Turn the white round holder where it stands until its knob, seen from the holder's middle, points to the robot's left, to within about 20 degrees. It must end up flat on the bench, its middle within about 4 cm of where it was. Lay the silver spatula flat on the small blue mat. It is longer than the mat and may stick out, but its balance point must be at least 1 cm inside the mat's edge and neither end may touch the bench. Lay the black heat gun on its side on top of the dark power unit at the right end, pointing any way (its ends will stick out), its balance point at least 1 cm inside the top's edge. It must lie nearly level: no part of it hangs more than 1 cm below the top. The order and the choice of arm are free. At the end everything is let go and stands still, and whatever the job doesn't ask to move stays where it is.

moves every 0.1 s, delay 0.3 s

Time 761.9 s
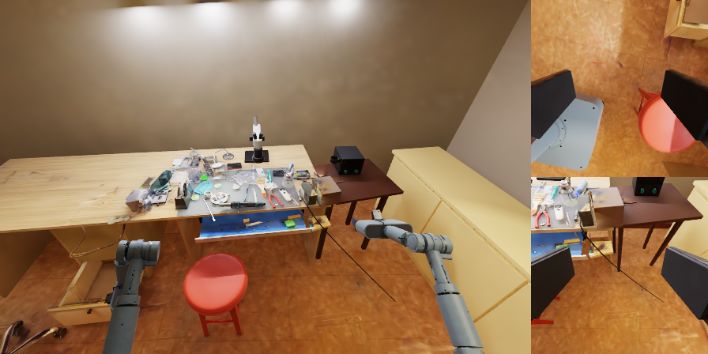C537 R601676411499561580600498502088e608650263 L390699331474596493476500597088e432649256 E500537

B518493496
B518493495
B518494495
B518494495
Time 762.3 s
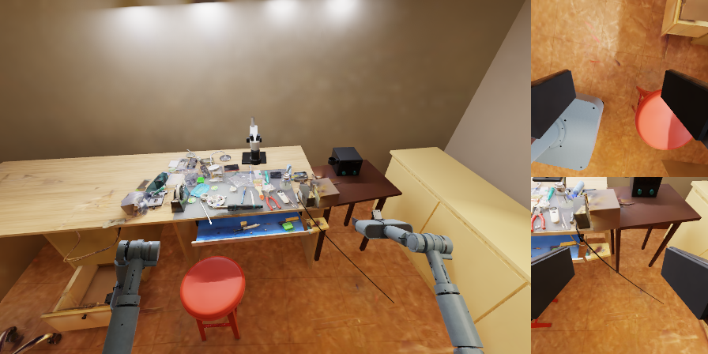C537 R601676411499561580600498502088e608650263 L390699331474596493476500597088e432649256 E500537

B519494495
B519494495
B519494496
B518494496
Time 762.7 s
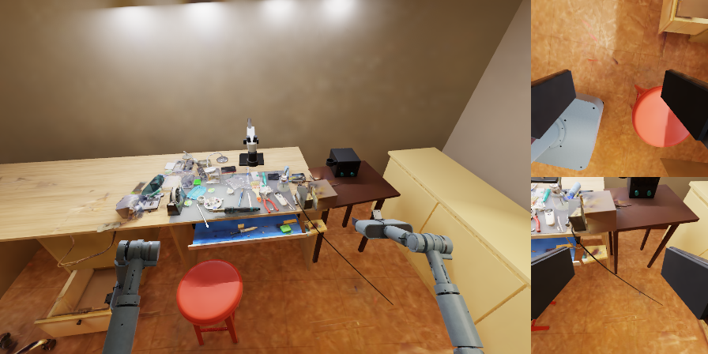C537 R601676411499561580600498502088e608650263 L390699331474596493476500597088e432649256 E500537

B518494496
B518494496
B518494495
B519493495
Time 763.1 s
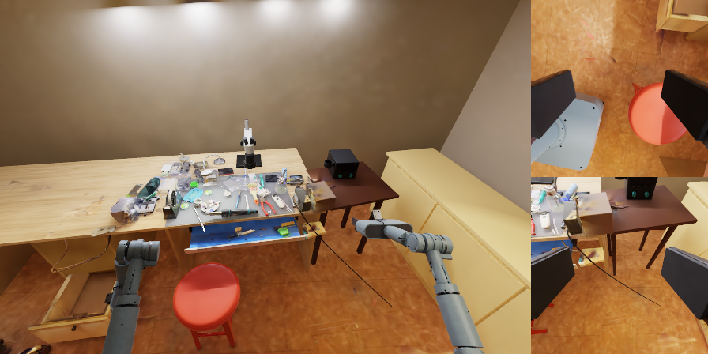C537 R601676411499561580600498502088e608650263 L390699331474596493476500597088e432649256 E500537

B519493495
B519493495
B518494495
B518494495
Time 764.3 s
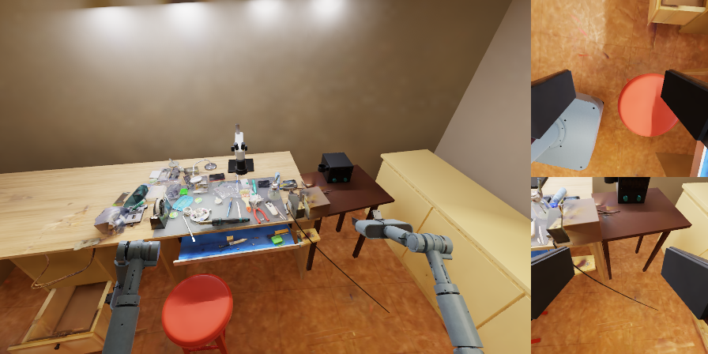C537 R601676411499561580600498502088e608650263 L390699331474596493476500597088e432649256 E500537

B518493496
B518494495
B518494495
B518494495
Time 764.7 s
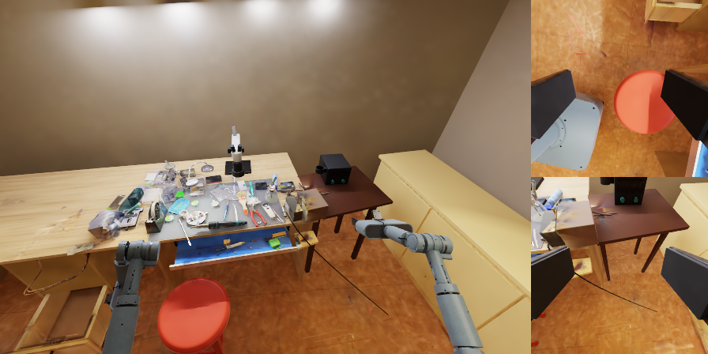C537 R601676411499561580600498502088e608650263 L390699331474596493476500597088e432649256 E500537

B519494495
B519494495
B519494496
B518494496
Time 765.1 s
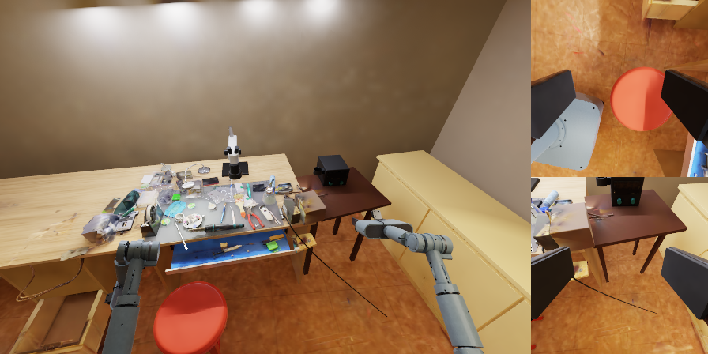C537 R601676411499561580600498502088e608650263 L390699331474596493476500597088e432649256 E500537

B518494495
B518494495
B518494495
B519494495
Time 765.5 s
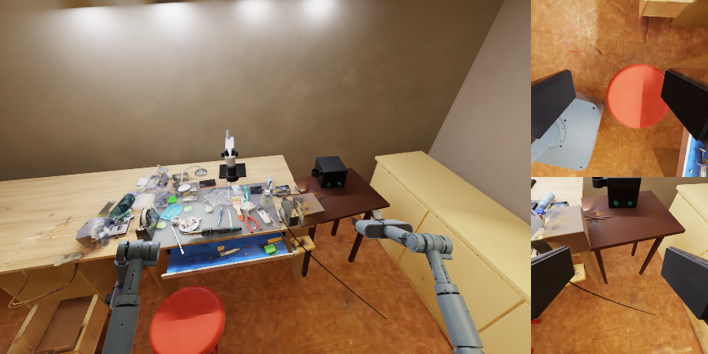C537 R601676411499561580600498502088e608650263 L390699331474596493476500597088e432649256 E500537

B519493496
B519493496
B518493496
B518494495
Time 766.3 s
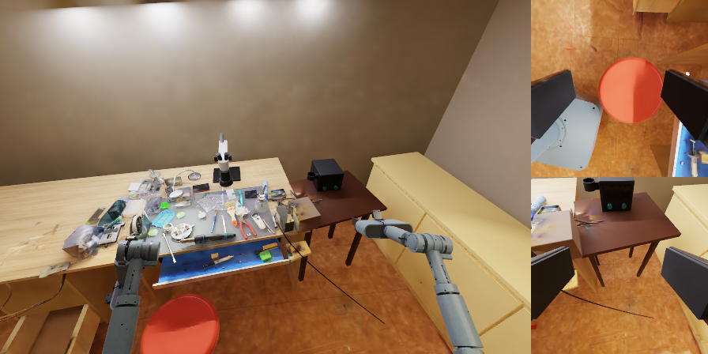C537 R601676411499561580600498502088e608650263 L390699331474596493476500597088e432649256 E500537

B519494496
B519494496
B518494495
B518494495
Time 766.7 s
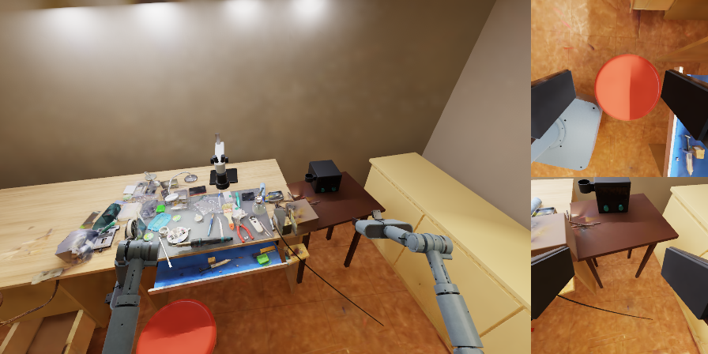C537 R601676411499561580600498502088e608650263 L390699331474596493476500597088e432649256 E500537

B518494495
B518494495
B519494496
B519494496
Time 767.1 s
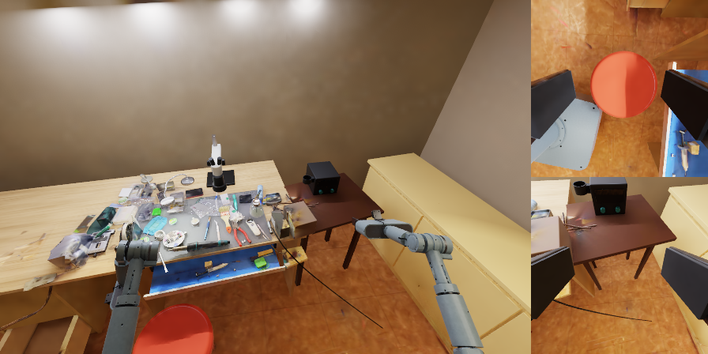C537 R601676411499561580600498502088e608650263 L390699331474596493476500597088e432649256 E500537

B519493495
B518493495
B518493495
B518494495
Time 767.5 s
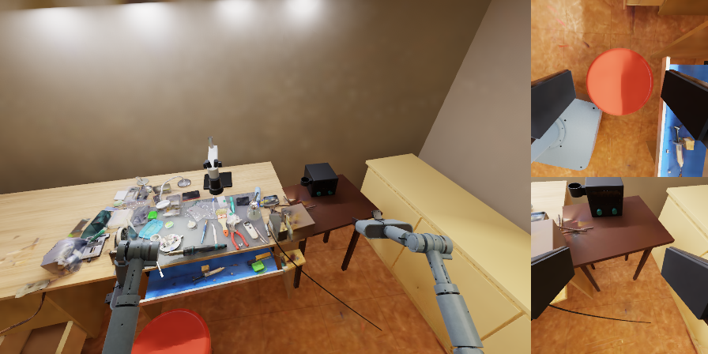C537 R601676411499561580600498502088e608650263 L390699331474596493476500597088e432649256 E500537

B518494496
B519494496
B519494496
B519494495
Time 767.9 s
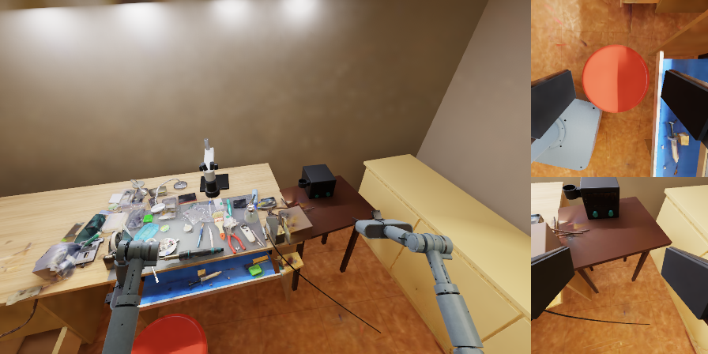C537 R601676411499561580600498502088e608650263 L390699331474596493476500597088e432649256 E500537

B519494495
B518494495
B518494495
B518494495
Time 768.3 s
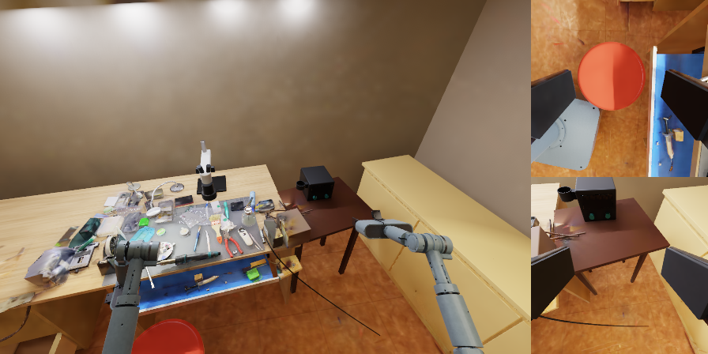C537 R601676411499561580600498502088e608650263 L390699331474596493476500597088e432649256 E500537

B518494496
B519494496
B519494495
B519494495
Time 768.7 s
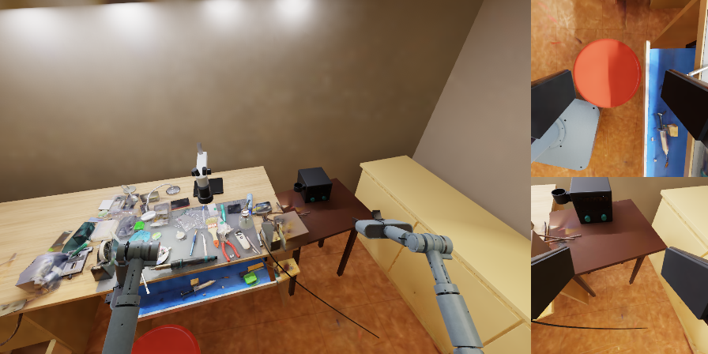C537 R601676411499561580600498502088e608650263 L390699331474596493476500597088e432649256 E500537

B519494495
B518494495
B518494496
B518494496
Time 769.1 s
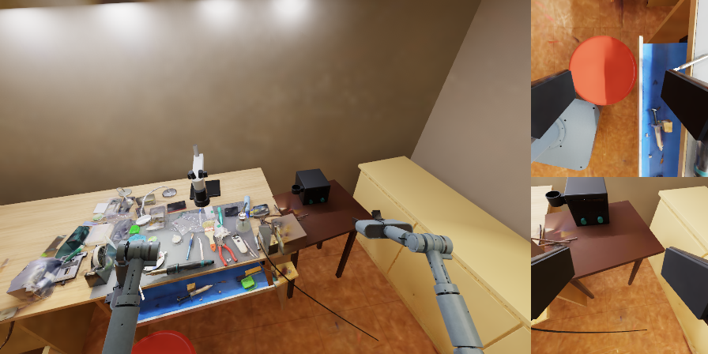C537 R601676411499561580600498502088e608650263 L390699331474596493476500597088e432649256 E500537

B518494496
B519493495
B519493495
B519493495
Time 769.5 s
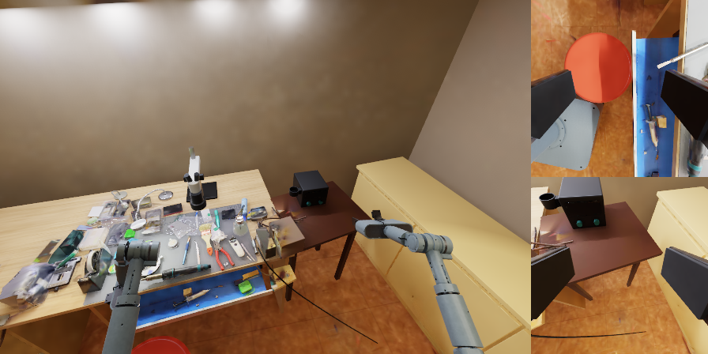C537 R601676411499561580600498502088e608650263 L390699331474596493476500597088e432649256 E500537

B519494495
B518494496
B518494496
B518494495
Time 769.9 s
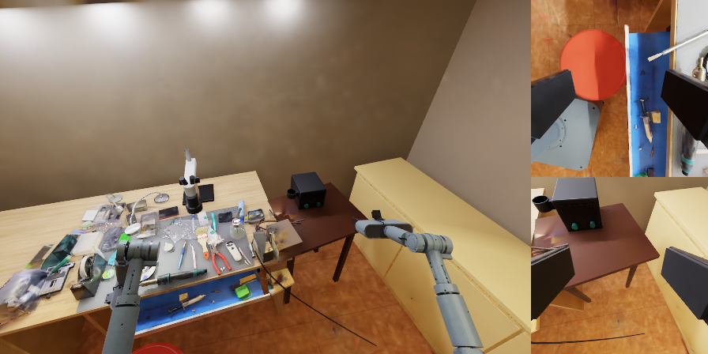C537 R601676411499561580600498502088e608650263 L390699331474596493476500597088e432649256 E500537

B518494495
B519494495
B519494495
B519494496
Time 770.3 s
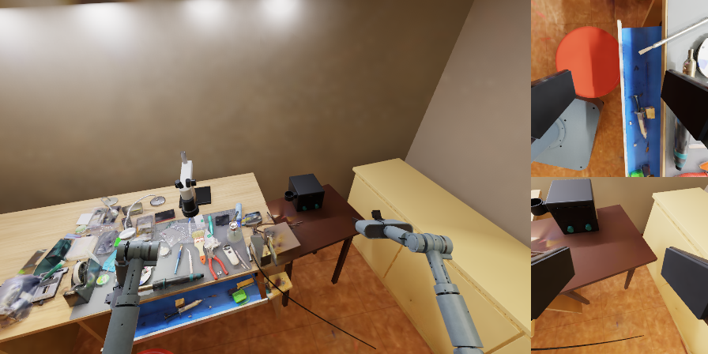C537 R601676411499561580600498502088e608650263 L390699331474596493476500597088e432649256 E500537

B519494496
B518494496
B518494495
B518494495
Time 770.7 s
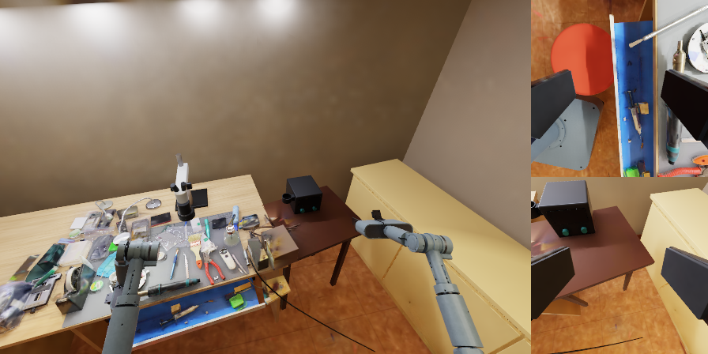C537 R601676411499561580600498502088e608650263 L390699331474596493476500597088e432649256 E500537

B518494495
B519494495
B519494495
B519494495
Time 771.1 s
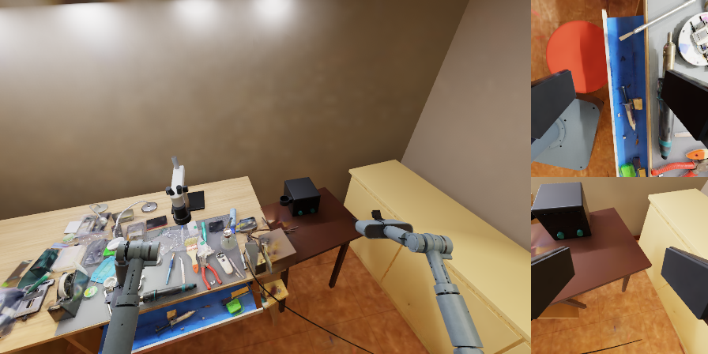C537 R601676411499561580600498502088e608650263 L390699331474596493476500597088e432649256 E500537

B519494496
B518494496
B518494495
B518494495
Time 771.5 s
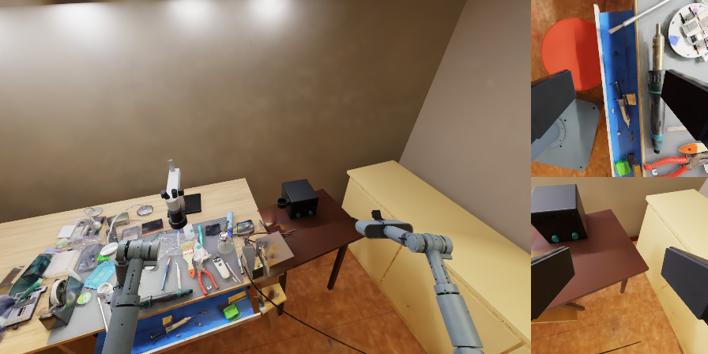C537 R601676411499561580600498502088e608650263 L390699331474596493476500597088e432649256 E500537

B518494496
B519494495
B519494495
B519494496
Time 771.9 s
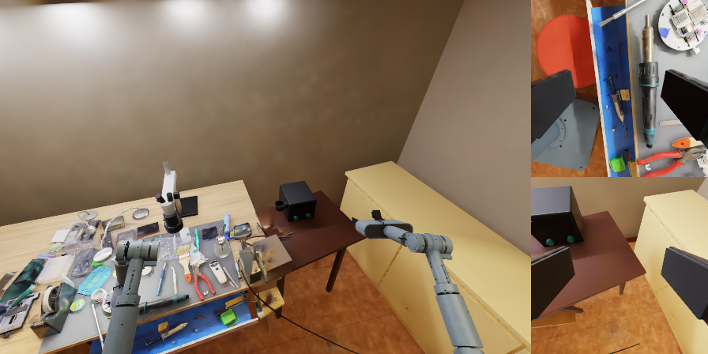C537 R601676411499561580600498502088e608650263 L390699331474596493476500597088e432649256 E500537

B519494495
B519494495
B518494495
B518494496
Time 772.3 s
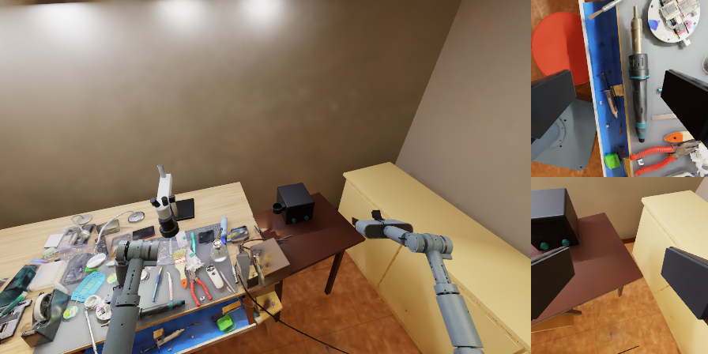C537 R601676411499561580600498502088e608650263 L390699331474596493476500597088e432649256 E500537

B514495497
B509496498
B505498499
hold
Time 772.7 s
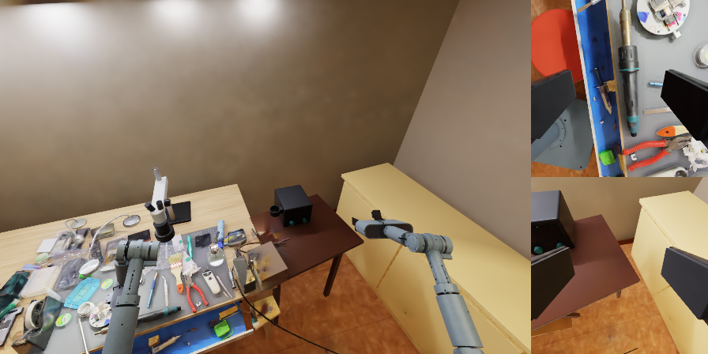C537 R601676411499561580600498502088e608650263 L390699331474596493476500597088e432649256 E500537

hold
E661573
E661573
E615527
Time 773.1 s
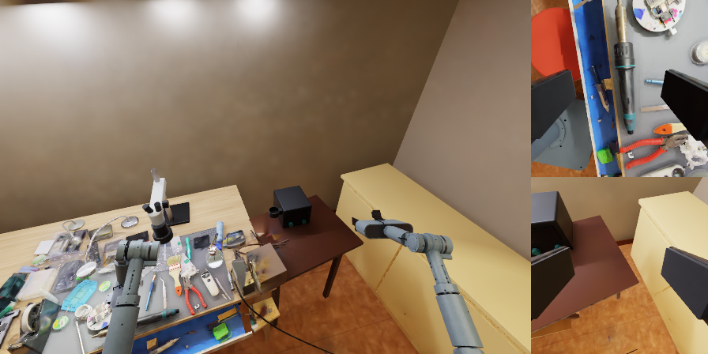C537 R601676411499561580600498502088e608650263 L390699331474596493476500597088e432649256 E508541

E545502
E508500
hold
hold
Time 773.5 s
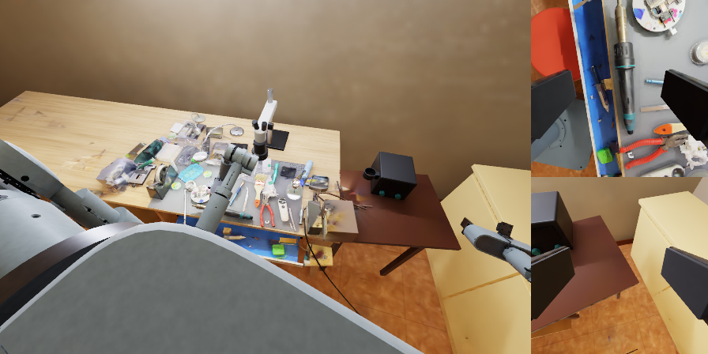C552 R678672331542561568586498449088e606646202 L457696375474596508531500595088e453645289 E531552

L501509502500499500482
L502518504500497500482
L503529505500496500494e481506510
L504536507500495500500e476507514
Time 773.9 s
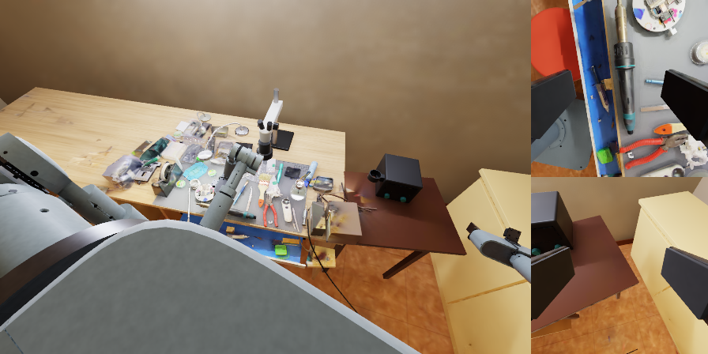C552 R678672331542561568586498449088e606646202 L458697375475596508531500595076e452646290 E532552

L500527506500496500500
L500517504500497500500
L501509502e488503508
L500502500e488503506
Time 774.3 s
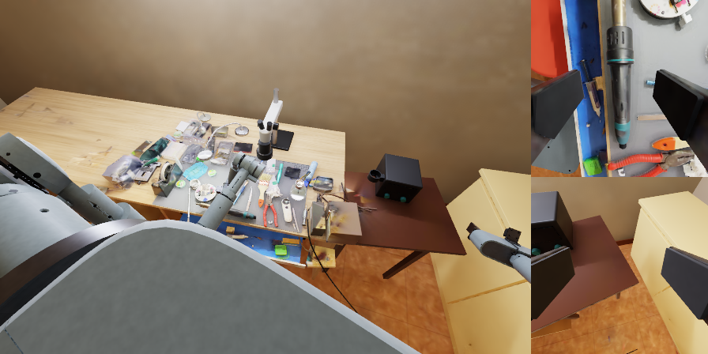C552 R678672331542561568586498449088e606646202 L459710377475597506524500597071e447647293 E532552

L498500501
hold
hold
L499507499500500500472
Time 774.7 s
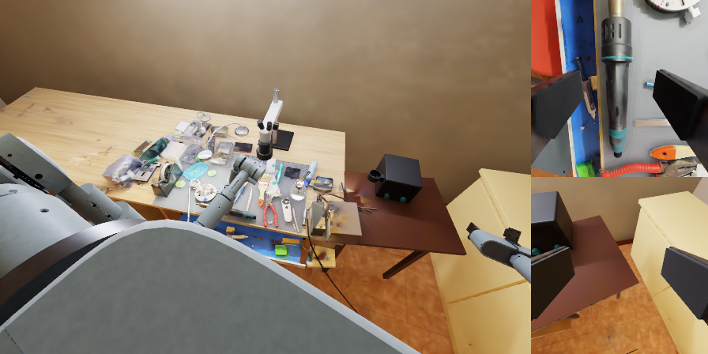C552 R678672331542561568586498449088e606646202 L459712379475597506522500598071e444648295 E532552

L498515499500500501472
L498520499500500501488e481504508
L499523499e477504510
L498518501
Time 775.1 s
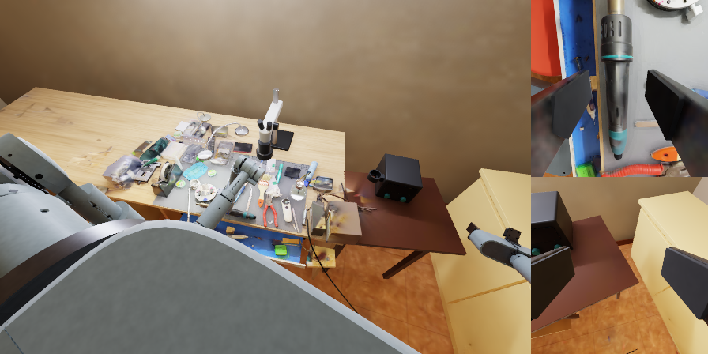C552 R678672331542561568586498449088e606646202 L459715378474596506523500597046e442648295 E532552

L498513500
L499506500499500500460e491501506
L500501499499500500460e492501505
L500500501500500500469
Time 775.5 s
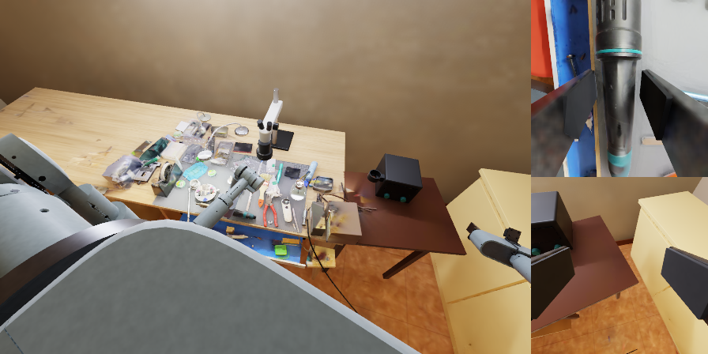C552 R678672331542561568586498449088e606646202 L459723378474596506522500597043e437649297 E532552

L500500500500500500469
L500500500500500500469
hold
hold
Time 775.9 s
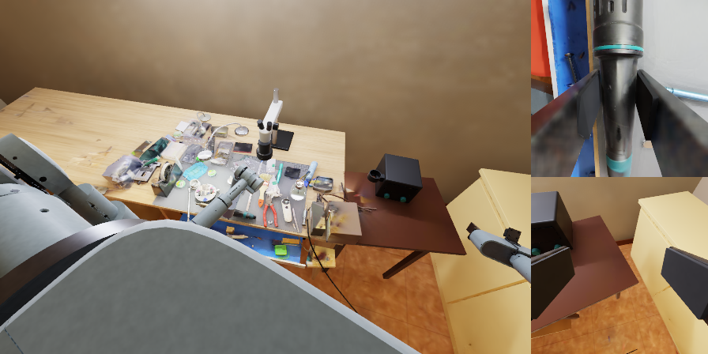C552 R678672331542561568586498449088e606646202 L459723378474596505522501598031e436649298 E532552

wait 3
L500491500
L500482500
L509474499501505500490
L518468497501510500490e492501506
L535474493501518499490e492501509
L548482491501526499490
L555485488500529500490
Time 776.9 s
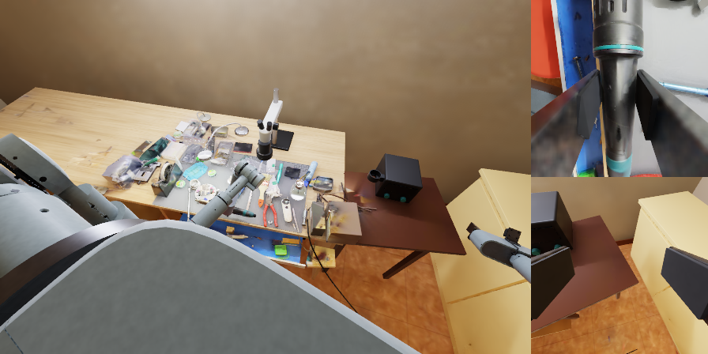C552 R678672331542561568586498449088e606646202 L463713377475597507529501596031e436649298 E532552

L559484488500531500490
L559485487500531500490e507496518
L559484488500531500490e508495523
L559484488501531500490
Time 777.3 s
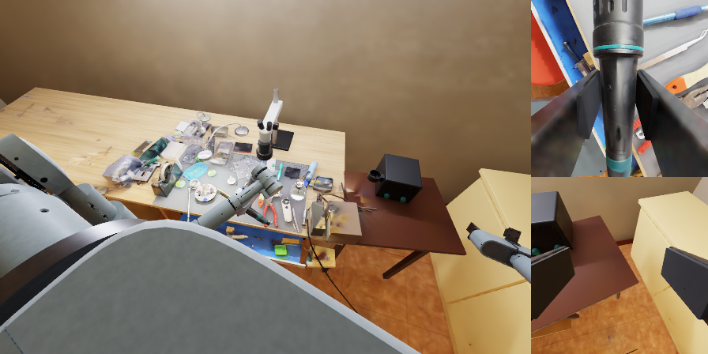C552 R678672331542561568586498449088e606646202 L484706372480596517567501575031e436649303 E532552

L559484488501530500490
L557484489500530500490
L557484488500530500490
L548486491501525500490e516488525
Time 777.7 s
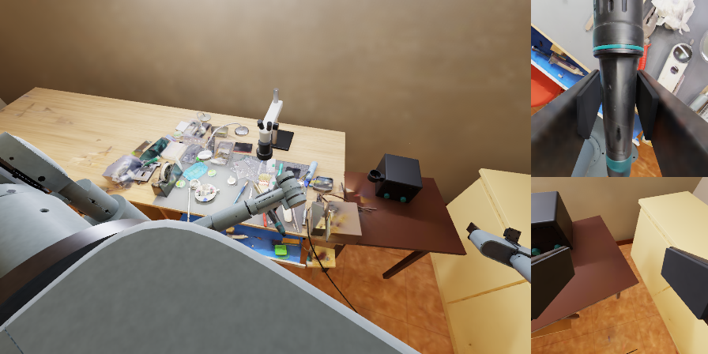C552 R678672331542561568586498449088e606646202 L509700366489596524593501536031e442646310 E532552

L539488493501520500490e513488524
L527492495500514500490
L517494498500509500490
L508497499500504500490
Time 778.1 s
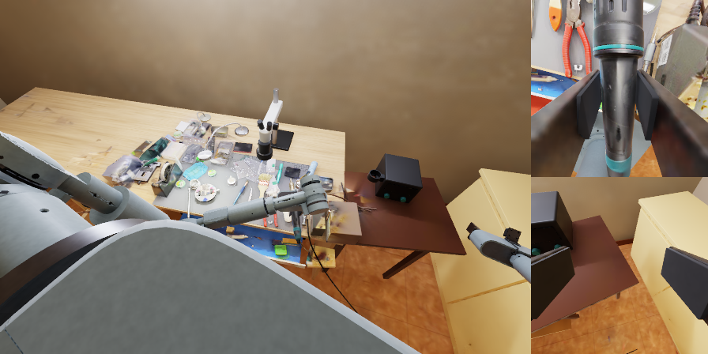C552 R678672331542561568586498449088e606646202 L531694361500597526600501497031e450642318 E532552

L502499500
Le498499505
Le498499505
hold
